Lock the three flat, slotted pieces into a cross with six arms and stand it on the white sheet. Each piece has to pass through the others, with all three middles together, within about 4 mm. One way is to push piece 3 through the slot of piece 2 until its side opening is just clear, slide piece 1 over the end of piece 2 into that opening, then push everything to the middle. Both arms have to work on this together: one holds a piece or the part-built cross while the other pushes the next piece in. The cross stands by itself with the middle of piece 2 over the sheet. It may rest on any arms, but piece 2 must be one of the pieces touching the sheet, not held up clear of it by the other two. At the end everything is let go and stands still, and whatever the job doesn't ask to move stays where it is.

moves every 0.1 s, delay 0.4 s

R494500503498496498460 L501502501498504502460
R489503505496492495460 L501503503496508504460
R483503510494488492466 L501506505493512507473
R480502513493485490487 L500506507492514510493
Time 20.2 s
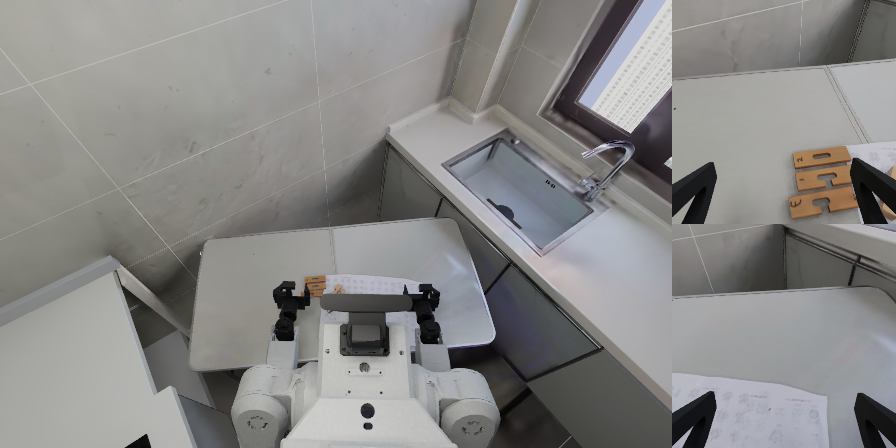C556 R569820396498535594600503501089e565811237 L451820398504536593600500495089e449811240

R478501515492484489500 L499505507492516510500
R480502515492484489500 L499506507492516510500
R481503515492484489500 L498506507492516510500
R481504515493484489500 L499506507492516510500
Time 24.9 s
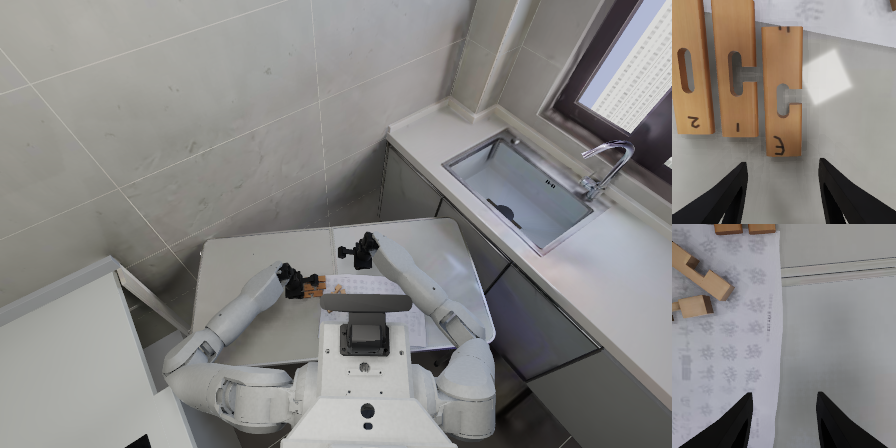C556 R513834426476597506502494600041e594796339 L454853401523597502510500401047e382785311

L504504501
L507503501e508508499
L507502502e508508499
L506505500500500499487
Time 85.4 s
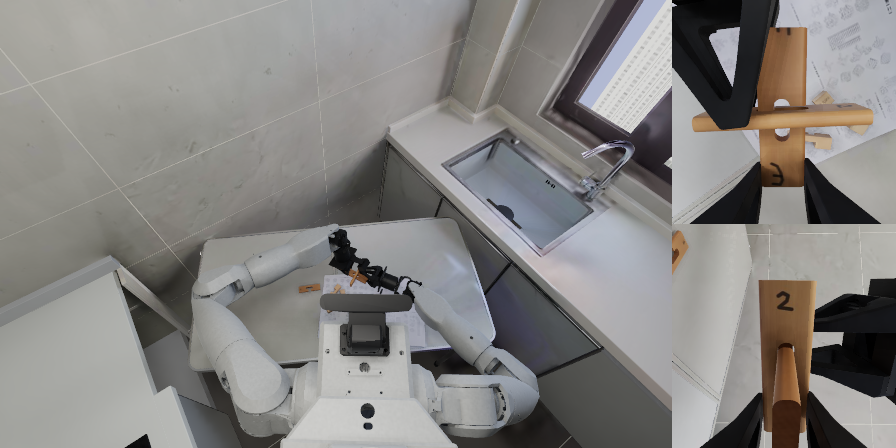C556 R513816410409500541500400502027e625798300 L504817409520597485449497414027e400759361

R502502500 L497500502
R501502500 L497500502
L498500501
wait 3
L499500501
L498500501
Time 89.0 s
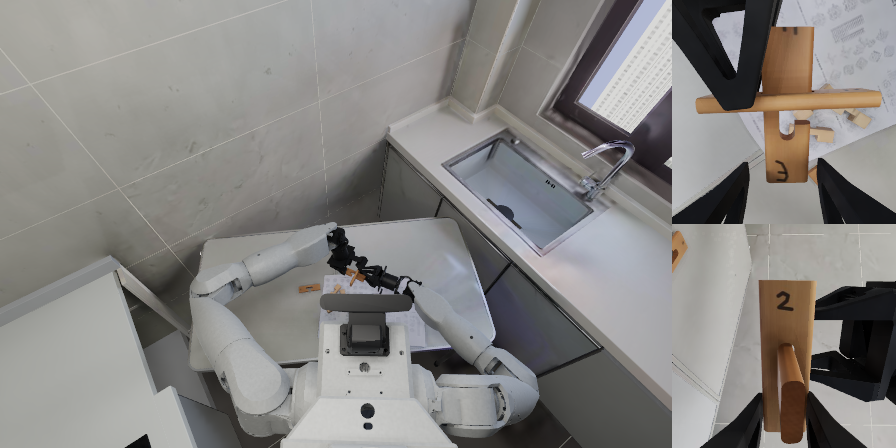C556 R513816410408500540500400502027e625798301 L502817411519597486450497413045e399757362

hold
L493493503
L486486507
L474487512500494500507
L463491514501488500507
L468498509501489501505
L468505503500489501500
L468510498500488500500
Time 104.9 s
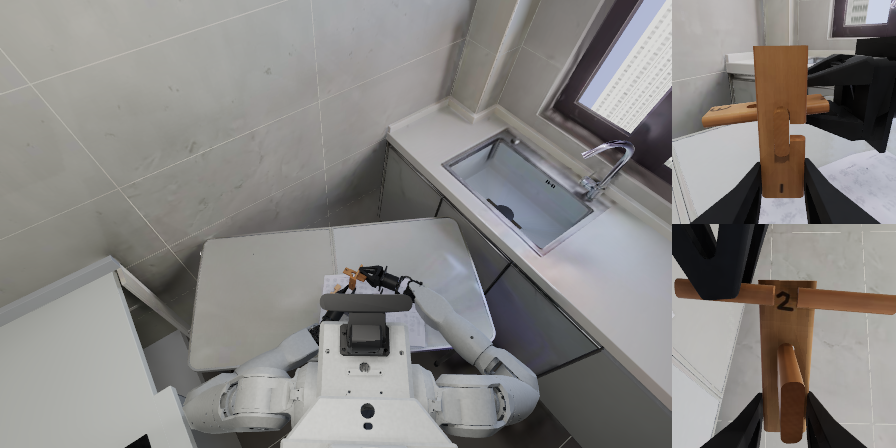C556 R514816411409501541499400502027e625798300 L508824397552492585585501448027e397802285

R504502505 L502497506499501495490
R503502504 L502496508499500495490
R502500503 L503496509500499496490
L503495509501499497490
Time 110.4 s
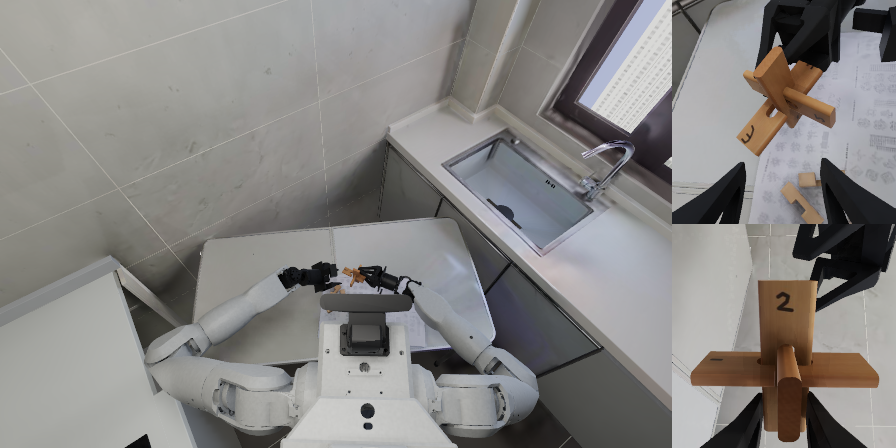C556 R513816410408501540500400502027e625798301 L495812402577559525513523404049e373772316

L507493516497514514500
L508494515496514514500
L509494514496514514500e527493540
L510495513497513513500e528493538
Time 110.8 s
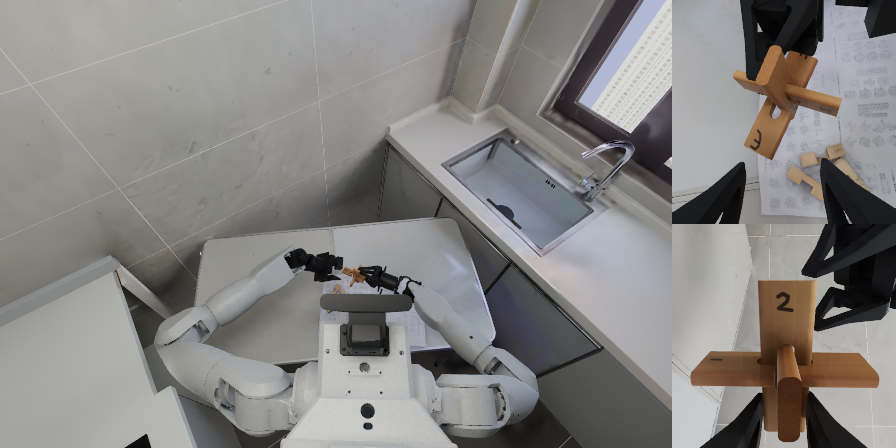C556 R513816410408501540500400502027e625798301 L496811406567574507490518402049e378769330

L511497510497513512500
L511504506497512511500
L512506507498509509500
L511508504499504505500
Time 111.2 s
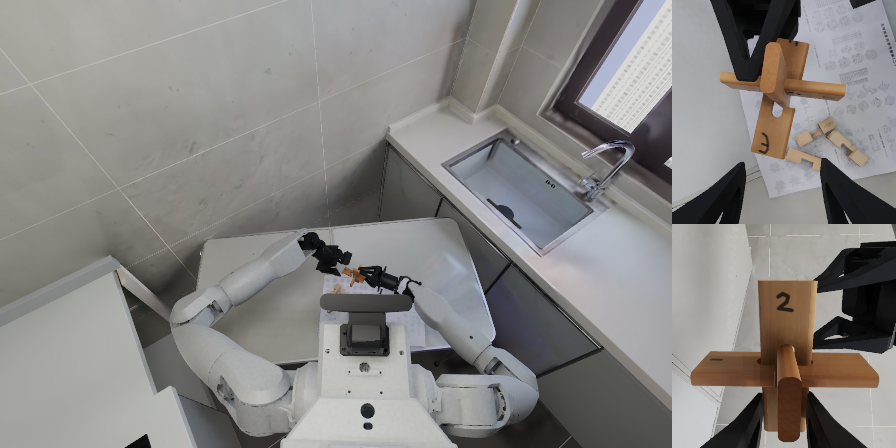C556 R513816410408501540500400502027e625798301 L498811410548587488465506406049e388765346

L508508500
L504508499
L501507499
L501508499
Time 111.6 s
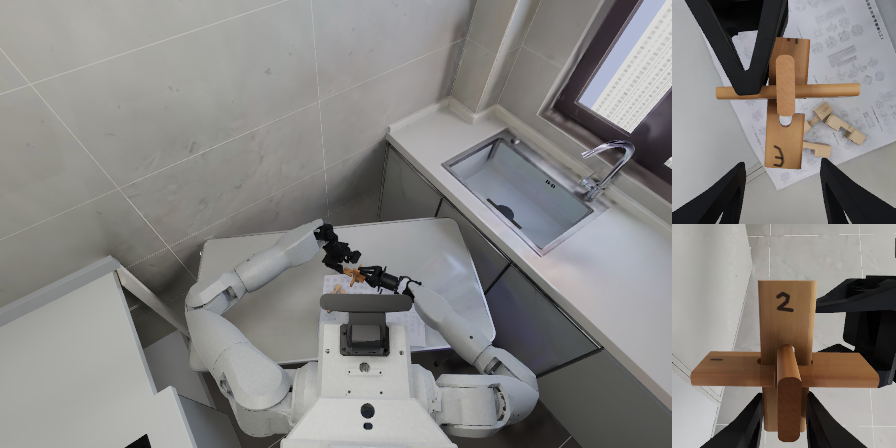C556 R513816410408501540500400502027e625798301 L502814411534592479453498412049e396764355

L503508498
L504509498
L504510497
L503508497
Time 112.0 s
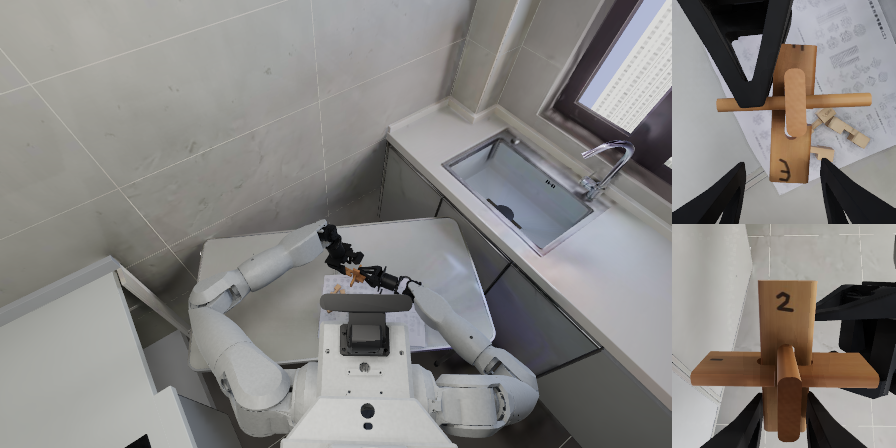C556 R513816410408501540500400502027e625798301 L503815411534592480453498412049e398764356

L502505498500500500460
L501502499500500500460
L501501500500500500464
R499500497 L501501501500500499473
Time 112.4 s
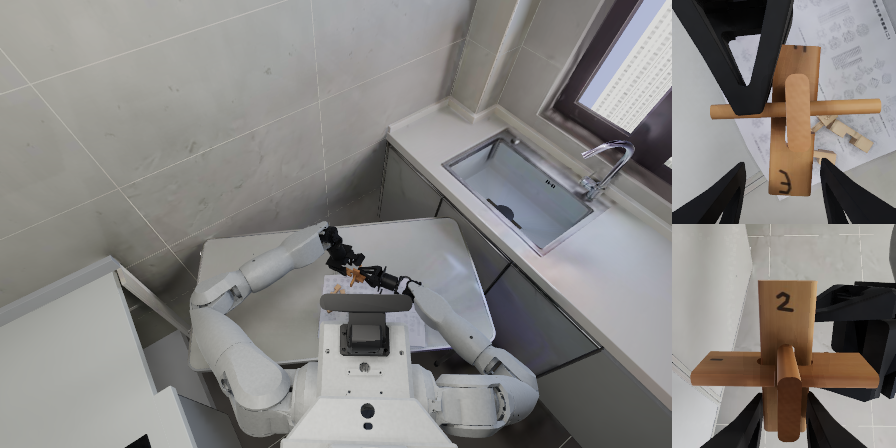C556 R513816410408501540500400502027e625798301 L504818410534592480453498412049e399765356

R499500498 L501501500500500499473
L501502500500499500473
hold
hold
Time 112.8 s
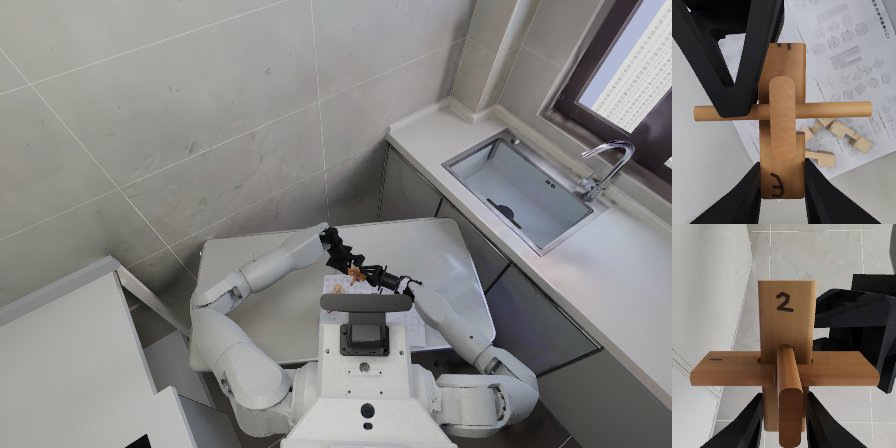C556 R514816411409501541500400502027e625798301 L504818410534592479452498412027e399765356

hold
hold
L503500500
L506500498
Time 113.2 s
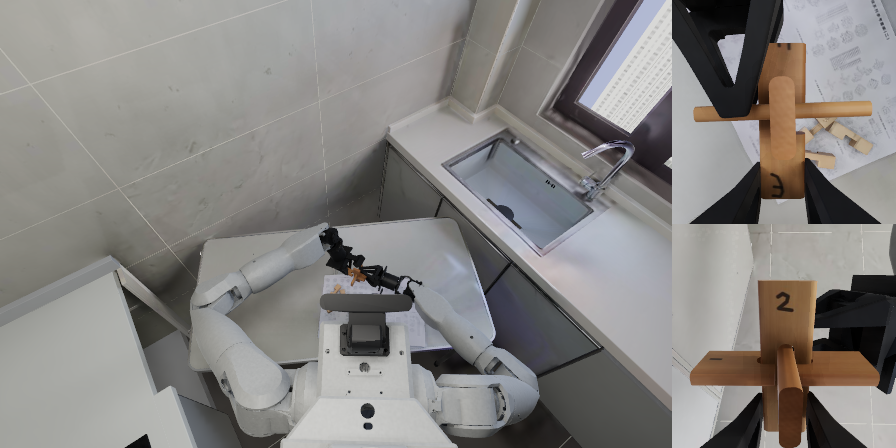C556 R514816411409501541499400502027e625798301 L504819410534592479452498412027e399766356

L508499498
L509499496
R498499499 L510499496
R498499498 L512499495
R498499498 L511498495
R497498498 L510498495
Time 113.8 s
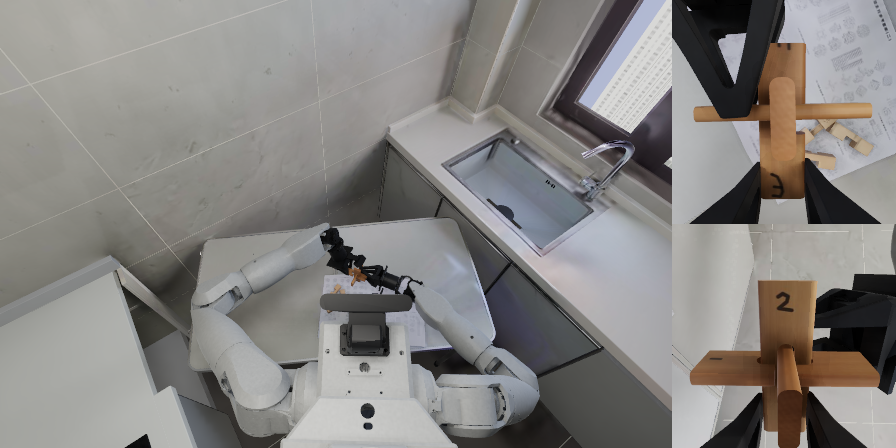C556 R514816411409501541499400502027e626798301 L504819410533592480453497412027e399766356

R497497498 L510498495
R497498498 L509498496
R497498498 L509498496
R497498499 L510498496
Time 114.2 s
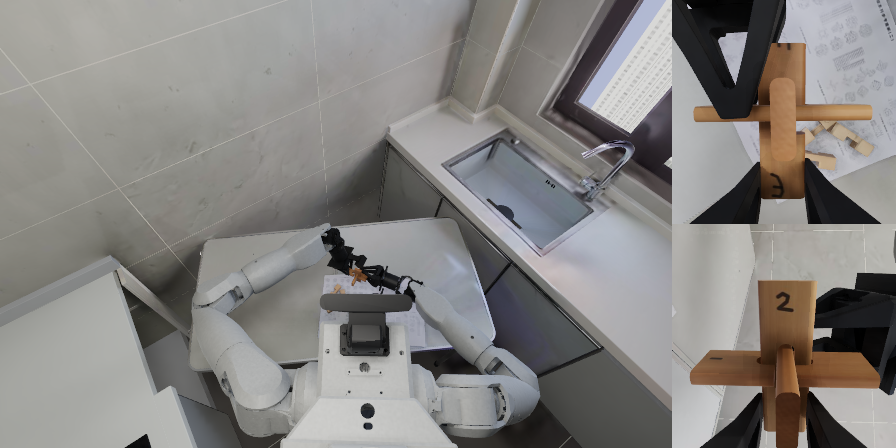C556 R515817411409502541499400502027e626797301 L505819410533592480454497411027e400766356

R497497499 L509498496
R498498499 L510498495
R497498498 L510498496
R497498498 L510498496
R497498498 L510498495
R497498498 L509498496
R497498498 L509498496
R498498499 L512498495
R498498499 L514497493
R497498498 L516497492
R497498498 L518497491500502498490
R497498498 L517497492500502497490
R496498498 L517496493500502497490
R496498498 L516496493500502497490
R496498498 L516496493500502497490
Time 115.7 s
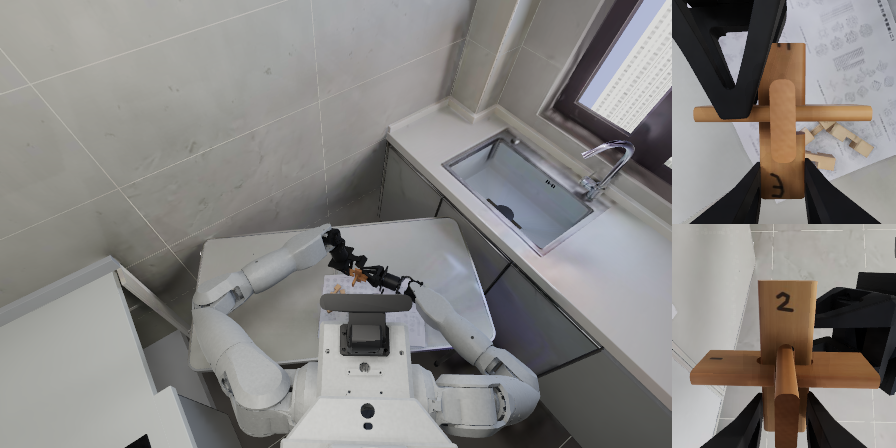C556 R515817411409502541499400502027e626797300 L505819409532593481455497411027e400766356

R496498498 L516496493499502497490
R496498498 L516496493499502497490
R496498498 L516496493500502497490
R496497498 L515495493500502496490
R495497498 L516495493500503496490
R495498498 L515496492499503497490
R495498498 L515496492499502497490
R495497498 L515495493499502497490
R495497498 L515495493499502497490
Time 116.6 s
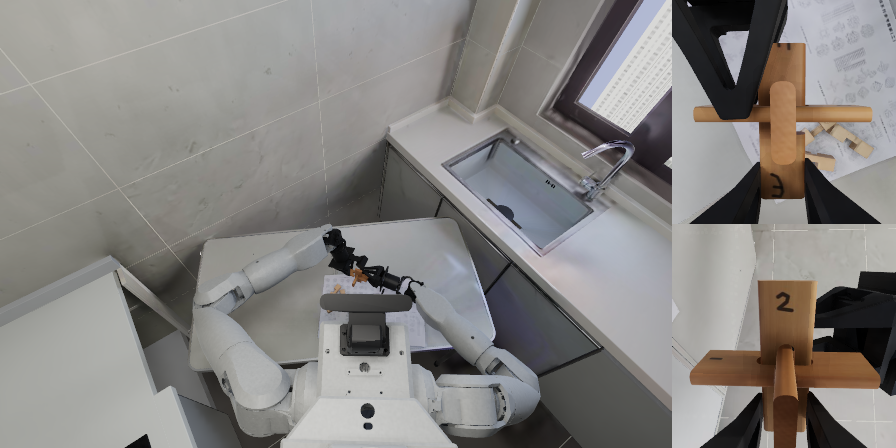C556 R515817411409502541499400502027e626797300 L505819409531593481455497411027e400766356

R495497498 L517495491499502497490
R495497498 L520495490499502497490
R495497497 L521495489500503497490
R495497497 L523494489500503496490
R495497498 L523494489499503496490
R494496498 L522494489499503496490
R494497498 L522494489499503496490
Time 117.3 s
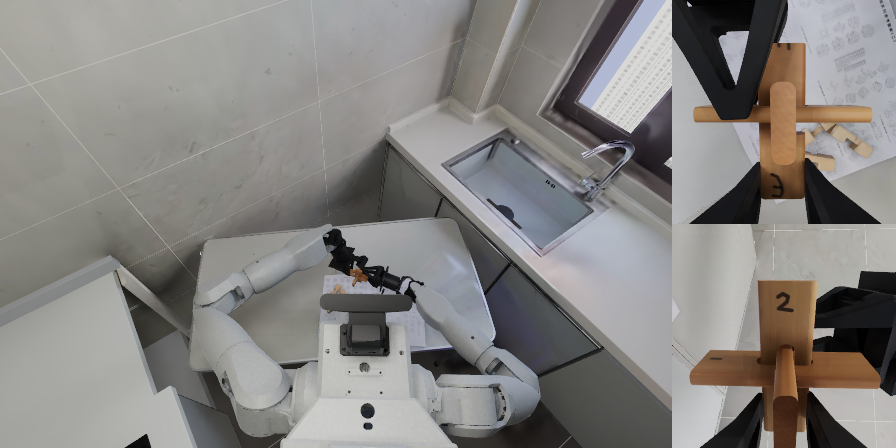C556 R516818411409502542499400502027e626797300 L505820409531593481456497410027e400766356

R494496497 L521494489499503496490
R494496498 L521494489499503495490
R493496498 L521494489499503495490
R493496497 L521494489499503496490
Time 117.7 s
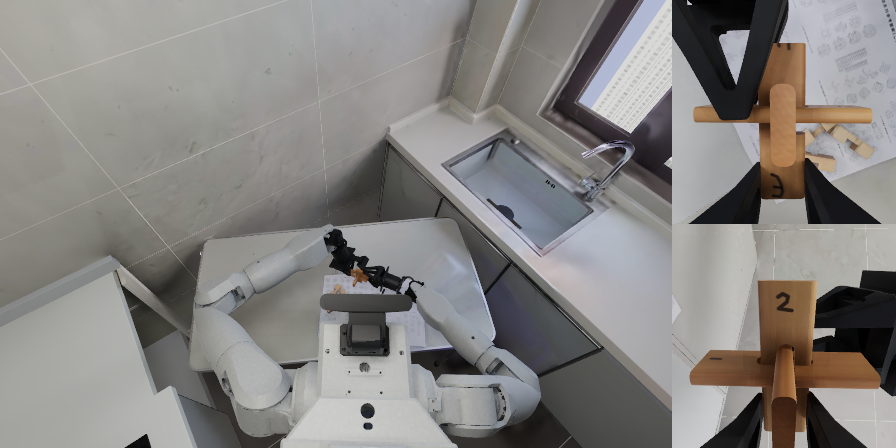C556 R516818411409502542498400502027e626797300 L506820409531593482456497410027e401766357

R493496497 L521494489499503496490
R493496497 L521494489499503496490
R493496497 L521494489499504495490
R493496497 L521494489499504495490
R493496497 L521493489499503496490
R493496497 L521494489499503496490
R493496497 L500500500500500500490
R493496497
R494496497 L502499499
R495495498 L504498499
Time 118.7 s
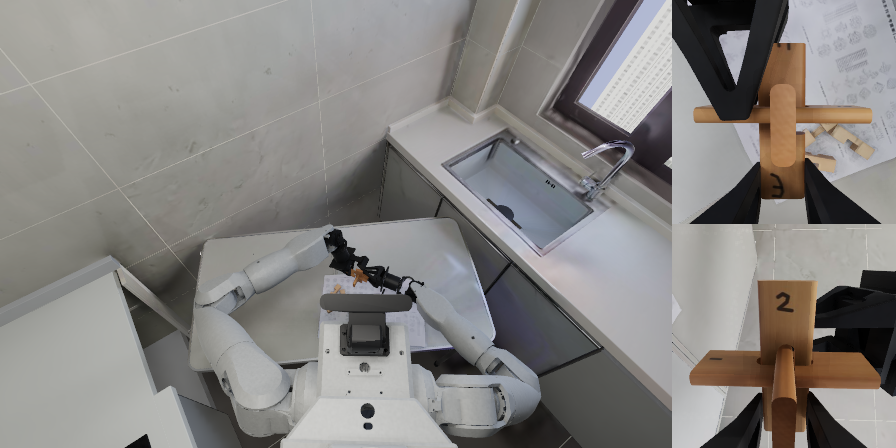C556 R516818411409502542498400503027e626797300 L506820409531593482456497410027e401766357

R495495498 L505499499
R495495498 L505499499
R495495498 L502495498
R495495498 L498491498501500499490
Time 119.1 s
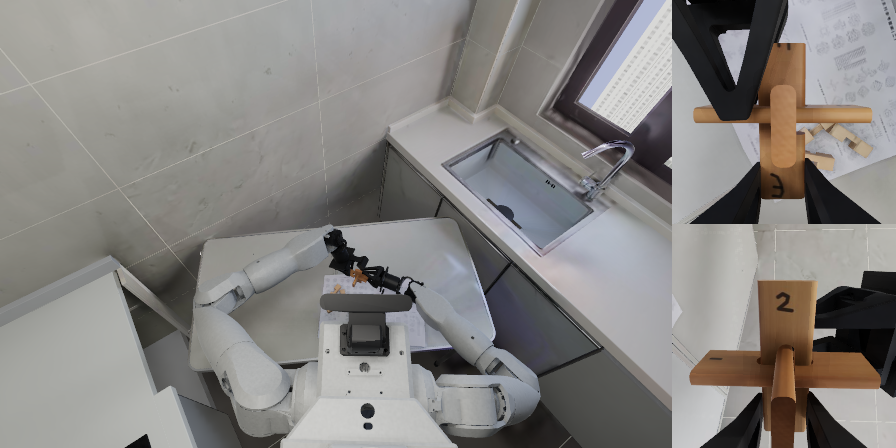C556 R515818411409503541498400503027e626797300 L505820409530594481456496410027e400766357

R496495498 L497490497
R498497500 L498490497
L501494497
R501501501 L502496496
R502502501 L503497496
R502503502 L503497496
R502503502 L503497497
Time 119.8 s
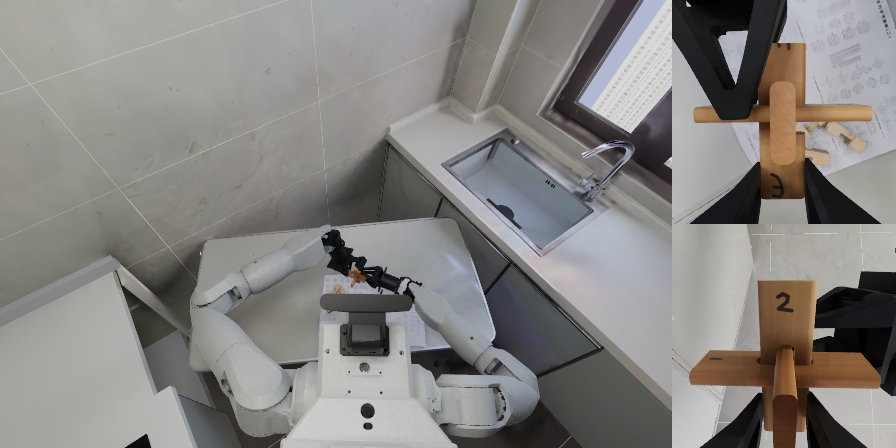C556 R514816410409501540500400502027e625798300 L503818408530594482456497410027e398765356

R502503501 L503496497
R502502501 L503496497
R502502501 L503497497
R502503501 L503498497
